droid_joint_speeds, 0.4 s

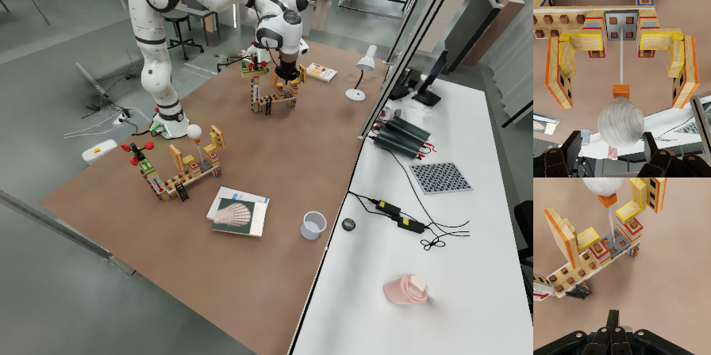R joints 36 9 -8 -111 28 122 -89, 499 -154 273, -9 39 -92, 97 24 1, 0. L joints -24 0 -22 -132 49 176 129, 430 21 319, 54 -47 -70, 66 75 1, 70. Camera 865 -1173 860, -23 55 -80, 89 46 6

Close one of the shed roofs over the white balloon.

[0.21, 0.00, 0.10, 0.49, -0.49, -0.32, 1.60, 1.00, -0.54, -0.67, 0.18, -0.50, -0.88, -0.49, -0.12, 0.21]
